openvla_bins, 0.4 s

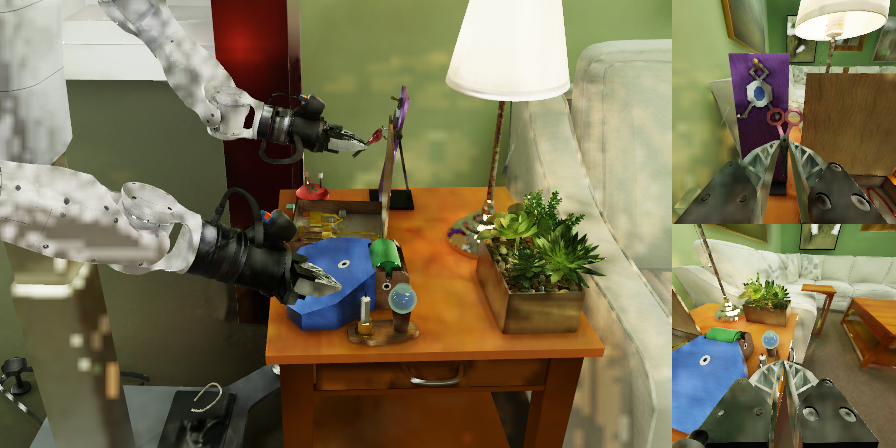R -9 97 950, 85 30 44, 27 47 -84, 7. L 52 -168 1389, 97 21 10, -1 48 -88, 10. Camera 681, 0 -87 -49

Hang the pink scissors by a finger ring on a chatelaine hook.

128 128 128 128 128 128 16 128 128 128 128 128 128 0
